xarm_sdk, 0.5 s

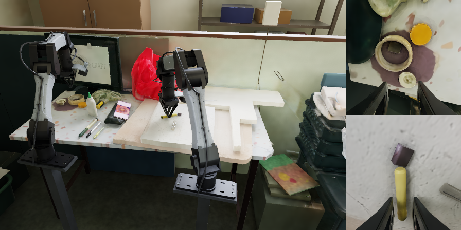R 348 -91 69, 0 0 -100, -83 -55 0, 27. L 444 467 126, 8 3 -100, -93 -35 -8, 40. Camera -603 -332 630, 84 19 -50, 23 -97 1
right.set_servo_cartesian([348.5, -91.1, 69.4, -179.8, 0.1, -56.5])
right.set_gripper_position(230)
left.set_servo_cartesian([443.9, 467.2, 125.9, -175.2, 0.0, -69.6])
left.set_gripper_position(344)

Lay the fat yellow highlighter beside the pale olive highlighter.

right.set_servo_cartesian([349.1, -90.2, 58.2, -180.3, 0.3, -56.4])
right.set_gripper_position(231)
left.set_gripper_position(341)
